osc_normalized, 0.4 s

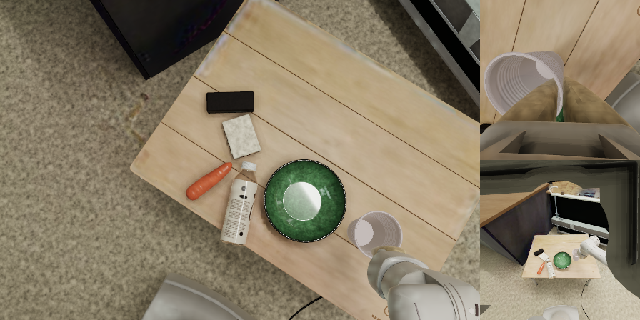R 470 -215 164, 18 7 -98, -91 -37 -19, 7. Camera 405 73 1012, 12 7 -99, 49 -87 0

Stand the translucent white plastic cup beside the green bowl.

[0.012, -0.183, -0.337, 0.001, 0.001, -0.003, 1.00]
